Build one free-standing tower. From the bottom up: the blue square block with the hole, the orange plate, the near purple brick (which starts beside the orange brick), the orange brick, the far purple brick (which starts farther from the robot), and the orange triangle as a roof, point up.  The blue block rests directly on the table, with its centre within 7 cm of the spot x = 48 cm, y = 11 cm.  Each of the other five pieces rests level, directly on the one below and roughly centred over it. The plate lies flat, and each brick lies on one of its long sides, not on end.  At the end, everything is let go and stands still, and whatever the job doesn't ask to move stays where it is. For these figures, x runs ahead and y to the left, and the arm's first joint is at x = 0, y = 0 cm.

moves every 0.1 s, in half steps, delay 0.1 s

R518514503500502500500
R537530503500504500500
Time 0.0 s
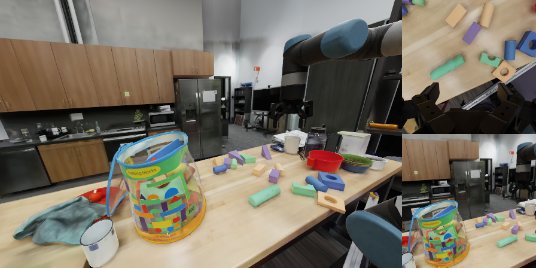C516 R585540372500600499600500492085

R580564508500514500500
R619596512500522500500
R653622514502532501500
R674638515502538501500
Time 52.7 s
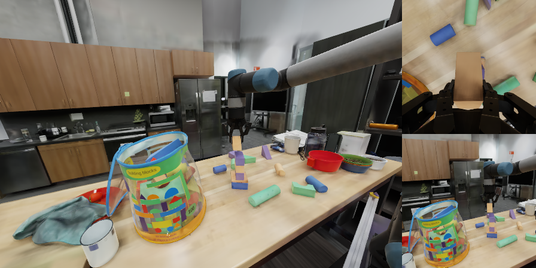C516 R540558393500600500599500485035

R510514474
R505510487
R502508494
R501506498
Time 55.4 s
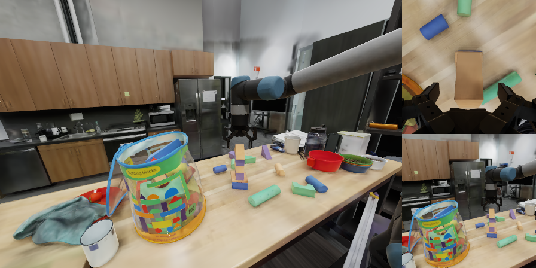C516 R542565388500600500598500483085

R500456500
R500414500
R500378500
R500370500
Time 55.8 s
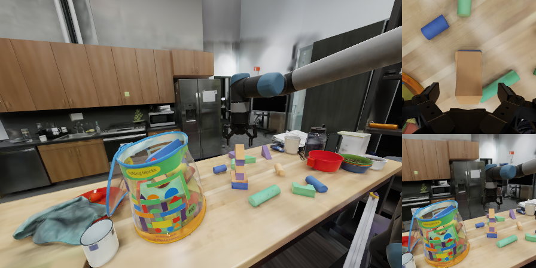C516 R542560389500600499598500483085

R501374498
R501406498
R501436498
R501462498
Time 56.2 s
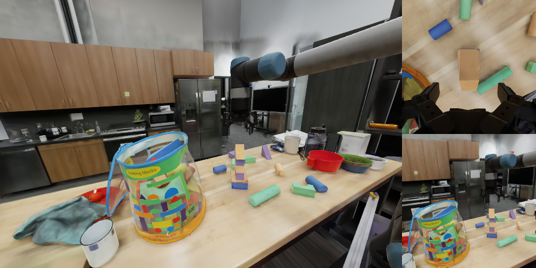C516 R542547389500600499598500483085

R501478498
R501488498
R500496500
hold
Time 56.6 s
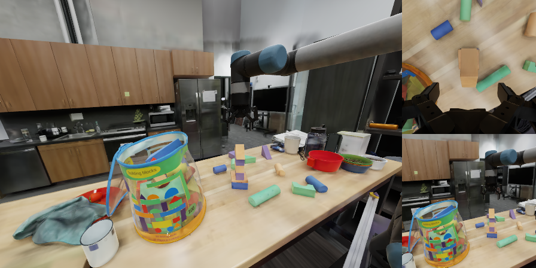C516 R542543388500600500598500483085

R500504500
R500506500
R500506500
R500506500
R500504500
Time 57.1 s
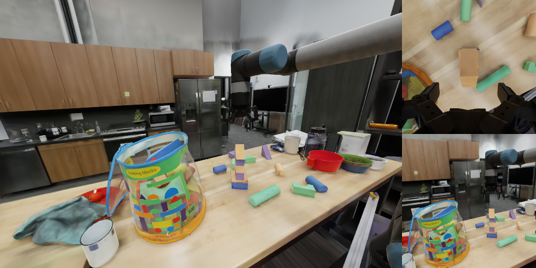C516 R542543388500600500598500483085

hold
hold
hold
hold
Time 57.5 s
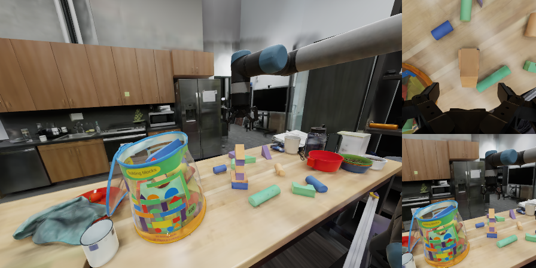C516 R542543388500600500598500483085

hold
hold
hold
hold
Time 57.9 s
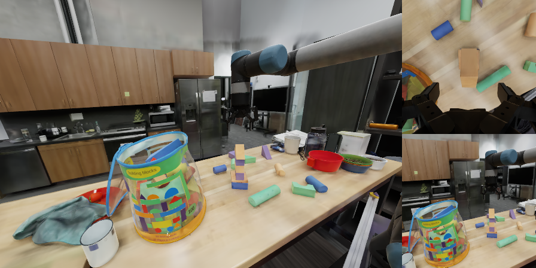C516 R542543388500600500598500483085

hold
hold
hold
hold
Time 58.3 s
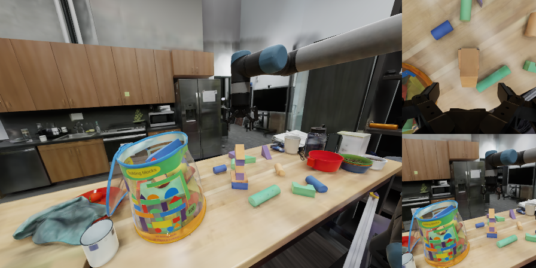C516 R542543388500600500598500483085

done
